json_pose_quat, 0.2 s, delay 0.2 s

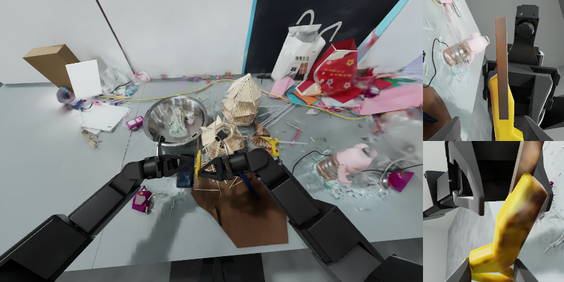R 337 57 246, -16 95 -28, 48 -17 -86, 30. L 375 100 242, 17 -98 5, -41 -2 91, 45. Base. Camera 217 25 650, 49 1 -87, 0 -100 -1
{"right": {"position": [0.337, 0.057, 0.246], "rotation": [0.595, -0.760, -0.247, -0.088], "gripper": 0.030}, "left": {"position": [0.375, 0.100, 0.242], "rotation": [0.695, 0.682, -0.087, 0.211], "gripper": 0.045}, "base": [0.000, 0.000, 0.000]}

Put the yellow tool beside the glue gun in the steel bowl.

{"right": {"position": [0.338, 0.057, 0.247], "gripper": 0.023}, "left": {"position": [0.376, 0.087, 0.243], "rotation": [0.696, 0.681, -0.086, 0.210]}}
